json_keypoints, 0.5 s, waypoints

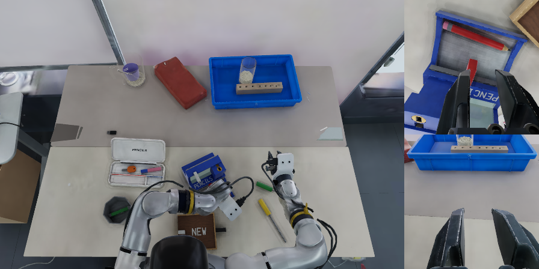R 365 -313 127, 94 3 -34, 3 -100 0, 24. L 238 -103 93, 16 -1 -99, -61 79 -11, 22. Camera 36 -45 1039, 42 -3 -91, -7 -100 0
{"right": {"points": [252.5, -316.1, 168.3, 364.6, -290.7, 127.4, 365.9, -334.8, 127.4]}, "left": {"points": [219.5, -101.9, 212.0, 225.5, -86.7, 91.2, 251.1, -120.0, 95.7]}}

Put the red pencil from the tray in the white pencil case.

{"right": {"points": [252.5, -316.4, 168.3, 364.8, -291.4, 127.6, 366.0, -335.7, 127.7]}, "left": {"points": [213.4, -46.4, 200.8, 209.4, -76.7, 82.8, 249.4, -87.6, 91.9]}}
